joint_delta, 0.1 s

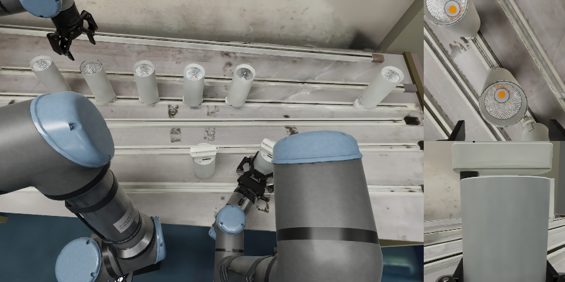R joints 1 -111 -146 -102 31 179, 363 -197 78, 87 -50 -1, -50 -87 0, 76. L joints -67 -108 -76 -87 94 -37, 615 443 277, -3 6 -100, 86 -50 -6, 88. Camera 35 -9 892, 42 2 -91, 7 -100 2

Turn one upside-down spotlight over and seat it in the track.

R500525502473500500460
